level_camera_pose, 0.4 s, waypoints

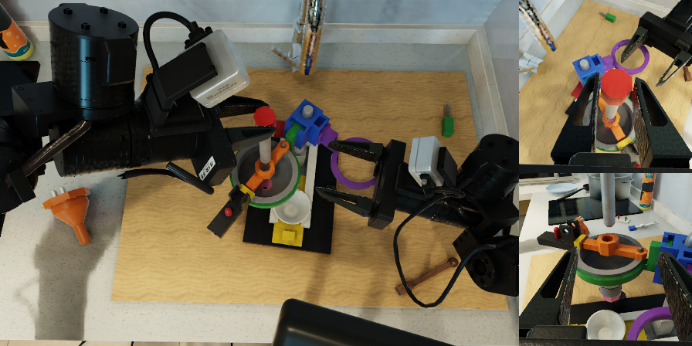R 93 490 191, -96 -2 28, 28 4 96, 60. L 0 381 203, 82 46 35, 38 3 -92, 22. Camera 706, 0 93 36, 100 0 0
R523622298404498528528504596060 L500595301582546535538503408022

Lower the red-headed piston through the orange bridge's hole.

L500597300582546535538503407008
